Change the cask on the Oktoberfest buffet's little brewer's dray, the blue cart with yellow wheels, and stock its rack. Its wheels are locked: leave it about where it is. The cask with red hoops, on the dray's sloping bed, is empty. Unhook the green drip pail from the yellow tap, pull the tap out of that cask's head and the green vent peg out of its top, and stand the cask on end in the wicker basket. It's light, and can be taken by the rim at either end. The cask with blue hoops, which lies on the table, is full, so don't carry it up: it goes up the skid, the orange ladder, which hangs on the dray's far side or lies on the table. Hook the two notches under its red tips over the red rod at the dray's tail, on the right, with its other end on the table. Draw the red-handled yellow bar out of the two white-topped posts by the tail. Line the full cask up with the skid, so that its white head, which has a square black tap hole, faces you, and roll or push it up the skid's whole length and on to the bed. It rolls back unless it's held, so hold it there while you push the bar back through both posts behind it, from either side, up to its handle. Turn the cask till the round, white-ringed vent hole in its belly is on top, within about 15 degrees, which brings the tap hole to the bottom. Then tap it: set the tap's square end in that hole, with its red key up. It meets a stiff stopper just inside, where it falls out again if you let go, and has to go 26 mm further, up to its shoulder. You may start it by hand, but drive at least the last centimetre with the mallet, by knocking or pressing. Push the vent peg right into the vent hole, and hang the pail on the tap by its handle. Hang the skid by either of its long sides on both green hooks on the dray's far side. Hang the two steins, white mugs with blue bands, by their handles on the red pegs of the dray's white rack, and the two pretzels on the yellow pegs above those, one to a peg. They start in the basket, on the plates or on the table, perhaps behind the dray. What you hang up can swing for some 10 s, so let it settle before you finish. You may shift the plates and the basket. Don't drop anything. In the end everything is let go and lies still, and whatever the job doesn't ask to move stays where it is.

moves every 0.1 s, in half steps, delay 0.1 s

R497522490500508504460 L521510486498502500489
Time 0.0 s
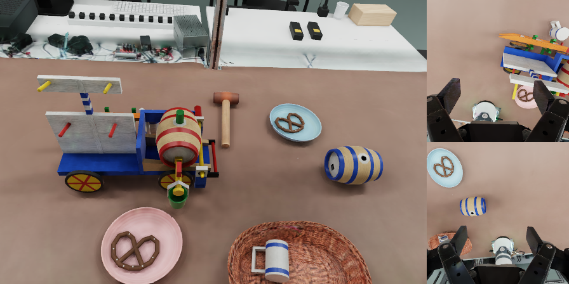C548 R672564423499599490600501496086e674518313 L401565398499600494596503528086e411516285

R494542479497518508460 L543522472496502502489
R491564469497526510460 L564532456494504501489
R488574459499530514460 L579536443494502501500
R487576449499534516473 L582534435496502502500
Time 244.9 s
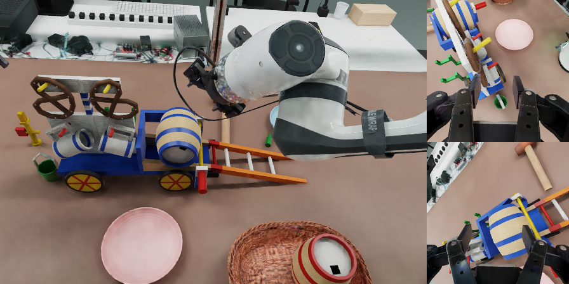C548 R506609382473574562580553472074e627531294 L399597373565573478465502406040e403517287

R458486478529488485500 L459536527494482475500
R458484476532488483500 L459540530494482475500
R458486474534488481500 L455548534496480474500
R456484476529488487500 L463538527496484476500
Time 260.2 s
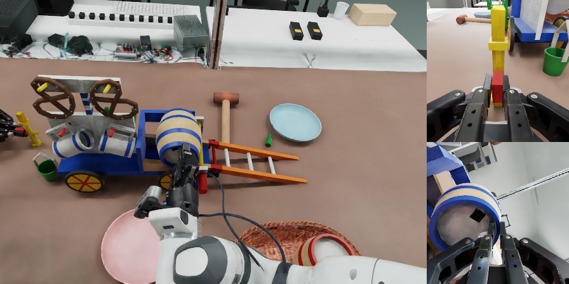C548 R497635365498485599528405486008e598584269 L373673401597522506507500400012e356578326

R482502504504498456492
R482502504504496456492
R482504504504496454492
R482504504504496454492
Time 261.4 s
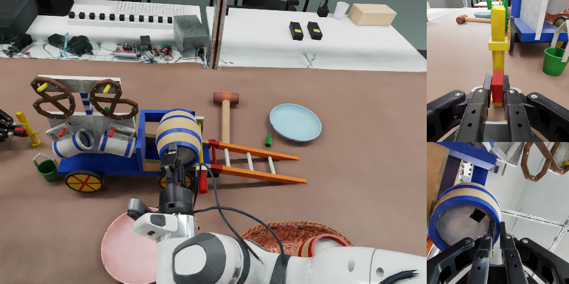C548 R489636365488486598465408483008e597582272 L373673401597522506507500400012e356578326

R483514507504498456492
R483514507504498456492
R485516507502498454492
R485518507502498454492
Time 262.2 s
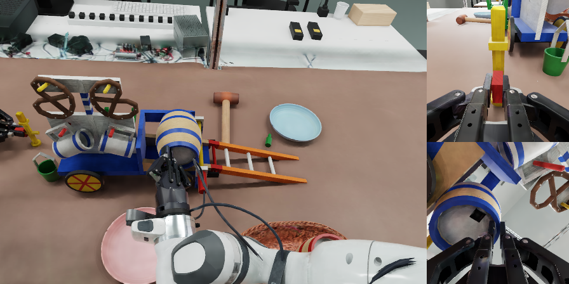C548 R486638364483490598430431480008e597581274 L373673401597522506507500400012e356578326

R489522509504496454492
R489522511502498454492
R491522511502498454492
R491524511502498456492
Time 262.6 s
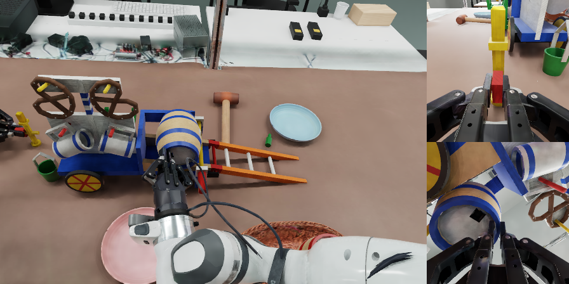C548 R484640364480492598417448479008e597581275 L373673401597522506507500400012e356578326

R493524511504498456492
R493524511504498456492
R495524512504498454492
R495524512504498454492
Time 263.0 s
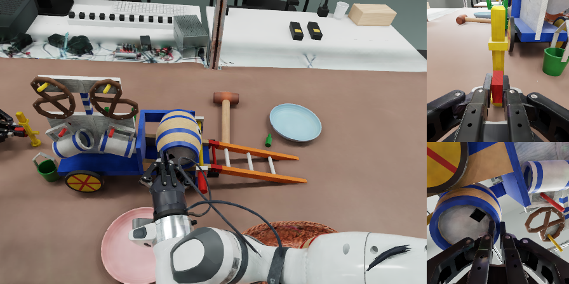C548 R483643364479496598408467479008e596581276 L373673401597522506507500400012e356578326

R497524512504498454492
R497524514504498456492
R499524514504498456492
R499524514504498456492
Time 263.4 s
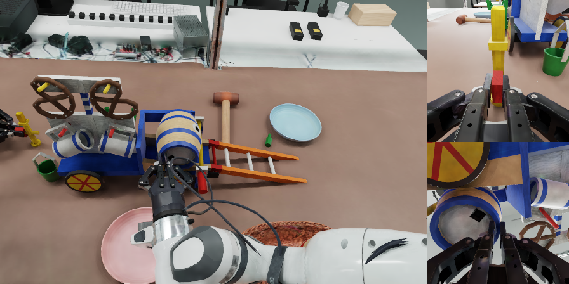C548 R483645363478499598403488478008e596580277 L373673401597522506507500400012e356578326

R501524514504498456492
R501524514504498454492
R503524514504498454492
R503524514504498456492
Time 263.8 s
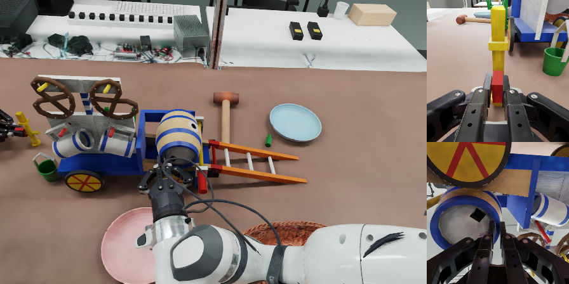C548 R483648363478502598403510478008e596580278 L373673401597522506507500400012e356578326

R505522514504498456492
R505522514504498456492
R507522515502500456492
R507522515502500456492
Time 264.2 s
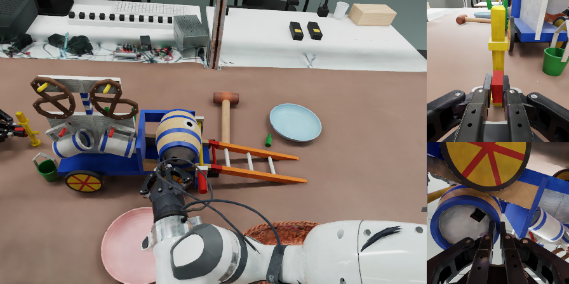C548 R483650364478506597408533478008e596580280 L373673401597522506507500400012e356578326

R509520515502500456492
R509520515504500456492
R511520513504500456492
R513518513504500458492
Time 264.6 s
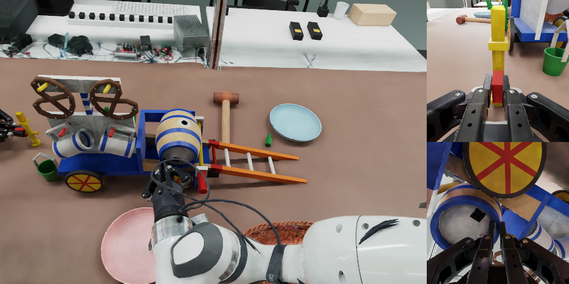C548 R484652364479509597416550478008e596580281 L373673401597522506507500400012e356578326

R513516513503502462492
R513514513503502468492
R511510513502502478492
R509508513501502486492
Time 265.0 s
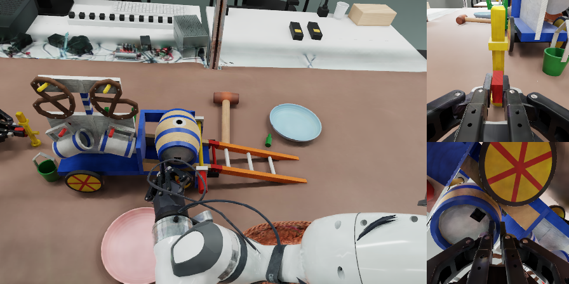C548 R485654364480511597426563478008e596579281 L373673401597522506507500400012e356578326

R509506513501502492492
R509506513
R509506513
R509506513
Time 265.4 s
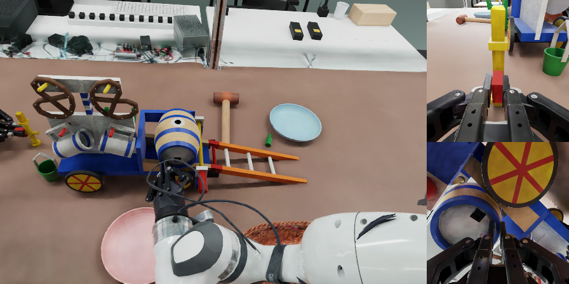C548 R485654364480511597427564478008e596579282 L373673401597522506507500400012e356578326

R509506513
R509506513
R509504513
R507504511
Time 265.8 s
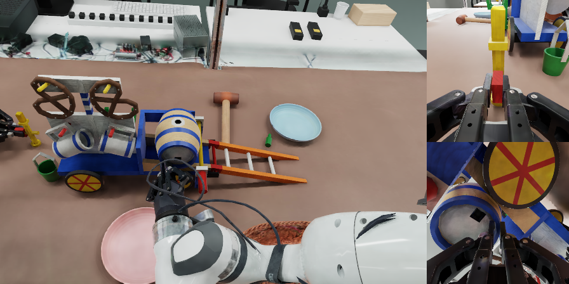C548 R485654364481511597428565478008e596579282 L373673401597522506507500400012e356578326

R505504509
R504502504
R504502504
R500500498500500502515
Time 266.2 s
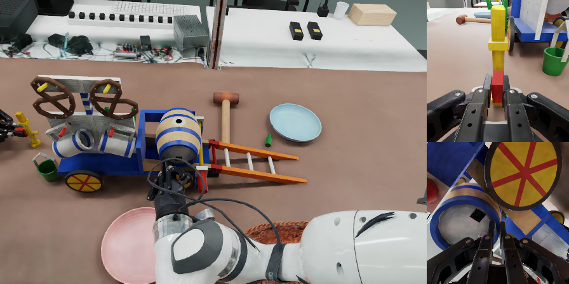C548 R485654365481511598428566478008e596579282 L373673401597522506507500400012e356578326

R497498492500498502515
R497498492500498502515
R497498492500498502506
R501498470
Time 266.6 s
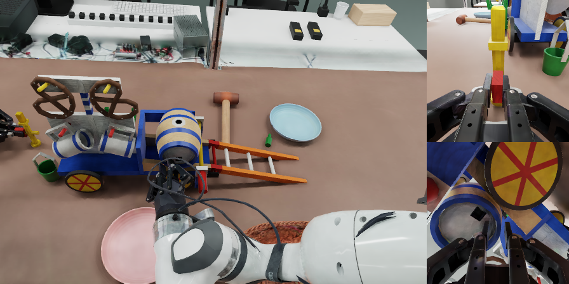C548 R485654365481511598428565478023e596579282 L373673401597522506507500400012e356578326

R507496448
R516484431497502510500
R525472422497506516500
R534458439491512529500
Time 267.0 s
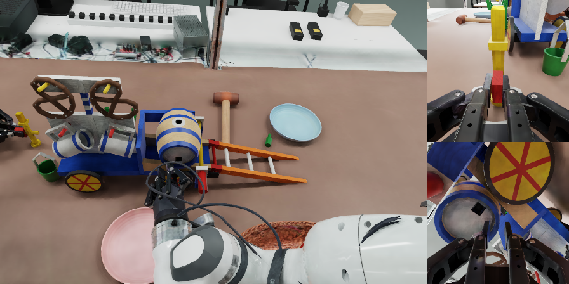C548 R486651357482512598425562479023e597576279 L373673401597522506507500400012e356578326

R538448457488516539500
R540442477486518547500 Le491502491
R541440488484520549500 Le491502491
R541442490483520551500
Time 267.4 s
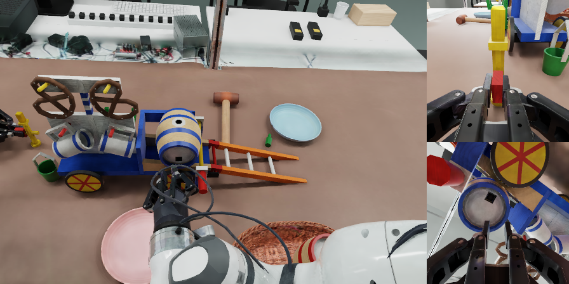C548 R489643354488514598413547483023e599570277 L373673401597522506507500400012e356578326

R541446488485520551500
R539450485487522551500
R539456487487522551500
R539462491489522551500
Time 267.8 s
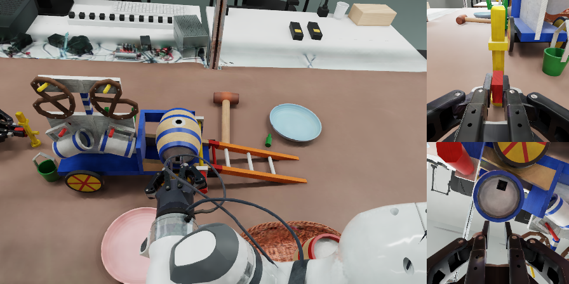C548 R494633354496520598402520492023e602562278 L373673401597522506506500400012e355579326

R536466497489522551500
R538470505491522551500
R537474509491522551500
R537478517491522551500
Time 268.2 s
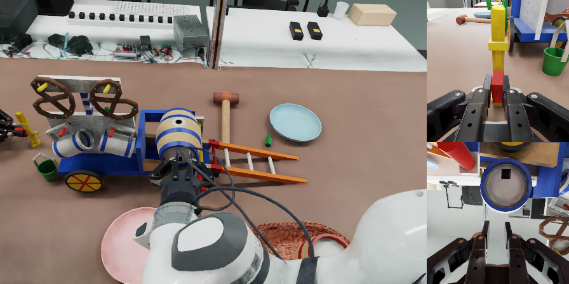C548 R498629355501524597400499501023e604558278 L373673401597522506506500400012e355579325

R534480523491522551500 Le491500491
R534484529493524552500 Le489500489
R533488533493524554500
R533492535493524554500
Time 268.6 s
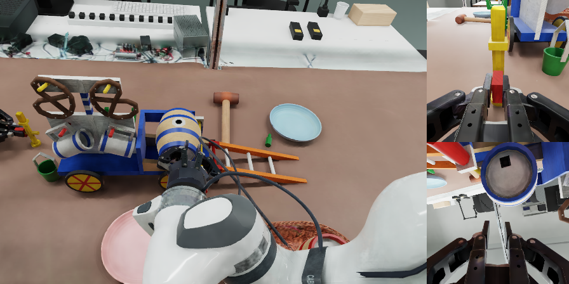C548 R503625359507528596404475514023e606554280 L373673401597522506506500400012e354579325

R531496537493524554500
R529498539493522554500 L502476502
R527502541493522554500 L502450502
R525504540493520552500 L506420503
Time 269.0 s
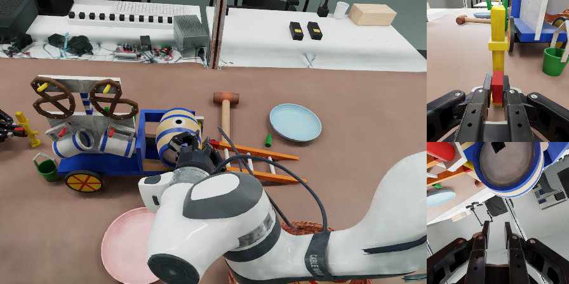C548 R507624365512533594415454527023e608551283 L372673401597522507507500400012e354578324

R523506540494520550500 L510390501498500502490
R515508529496516540500 L512392497
R514508527497514538500 L526384496492502503490
R512508525497514536500 L539382495487504507490
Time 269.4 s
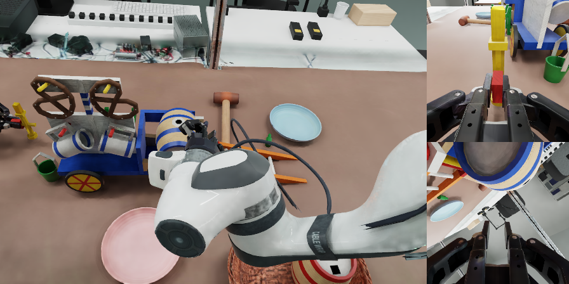C548 R511623371514537592429439536023e609549286 L371664404596525506507499400012e356572323

R512510527497514538500 L549380496485506509490
R513508529497514538500 L558378499483506513490
R513508531497514538500 L562380500480508516490
R513508531497516538500 L562384500478508518490
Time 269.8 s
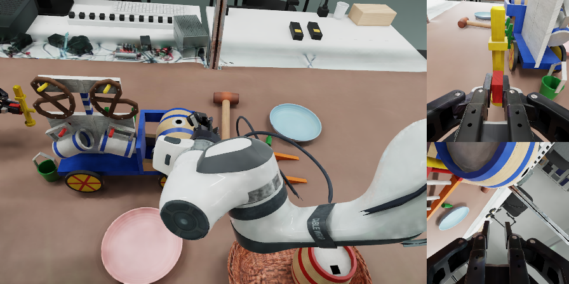C548 R513624376516540590442430541023e610548288 L376650407595531502505491401012e361562322

R508506521497512530500 L551410494483506515490
R506506521497512530500 L549412494483506515490
R506508523497512532500 L549412494483506515490
R510510527497514534500 L553404497480506516490
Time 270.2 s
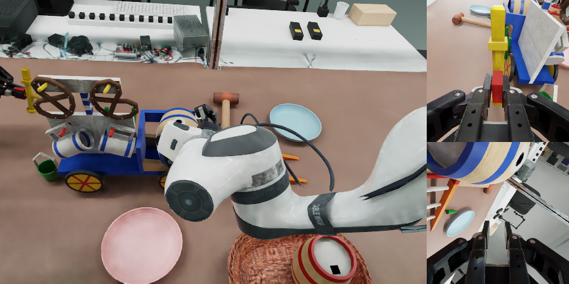C548 R515625380517543589455424546023e610547289 L382639409592539496503482402012e367553322

R508508523498510528500 L547416492485506513490
R508508525497512530500 L551410492485506513490
R508508525497512532500 L553406491483506515490
R509508529497514534500 L557398489480506516490
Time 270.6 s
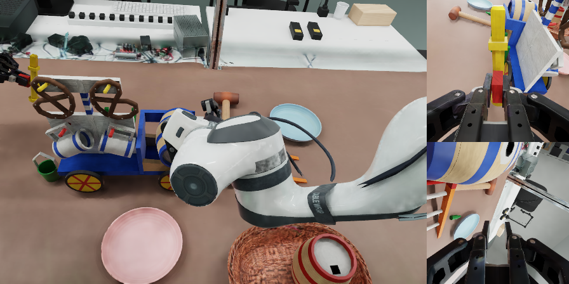C548 R517625384518546587467419549023e611546291 L388629412588546491504474403012e373547322

R506508523498512528500 L547410486483506513490
R508508525497512530500 L552408485483506515490
R508510527497514532500 L554408483482504517490
R509510529497516534500 L562402483480504520490
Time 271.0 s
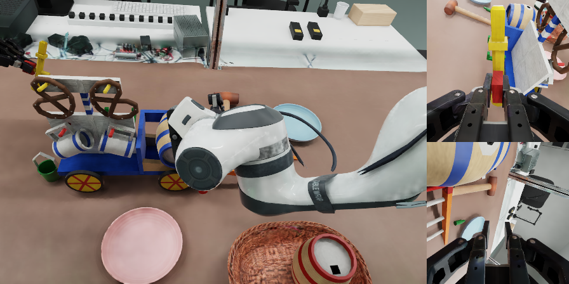C548 R520626389518549585482416552023e611545294 L395618413583554486507465406012e380541320

R506508525498512528500 L554416481484506517490
R506508525500512528500 L558414477482506519490
R506510527499514530500 L563414471480504518490
R507512531499516534500 L569410470478502522490
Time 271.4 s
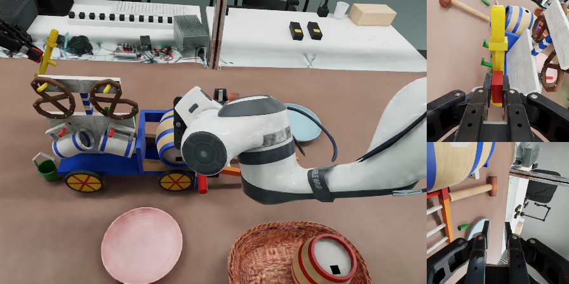C548 R521627393518551584494416553023e612545295 L402610413577560481510459409012e385537319

R506510525498514528500 L557424471484504517490
R506510527497514530500 L561426465484504519490
R505510529497516530500 L566428460482502520490
R507510533499518534500 L574424454480500524490
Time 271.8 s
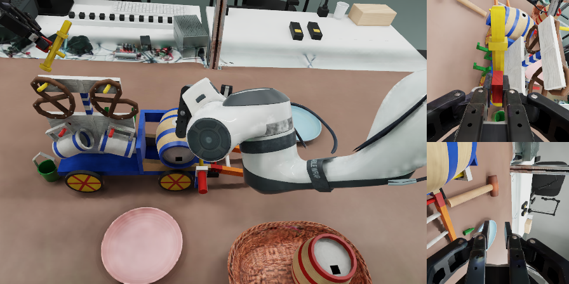C548 R523628397519555582508416554023e612545297 L410602412570567476515453413012e391533317

R504508526500512528500 L562436459484502519490
R503510528500514528500 L565438452486500521490
R505512529497516530500 L567440446484498523490
R505514533497518532500 L576440438482498524490
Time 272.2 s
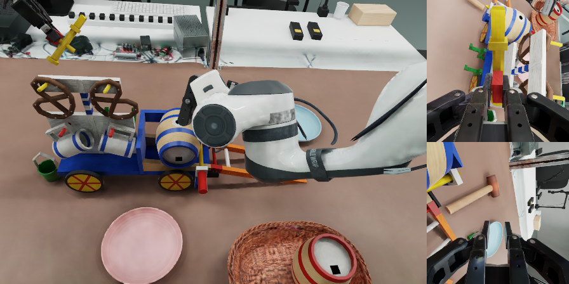C548 R525630402519558580522419554023e612545300 L419595410563573473522449417012e396530314

R502510526498514526500 L565450442486500519490
R501512530500514526500 L568452436486498521490
R501514530500516528500 L570456430486496523490
R503516536499518532500 L577456425484494527490
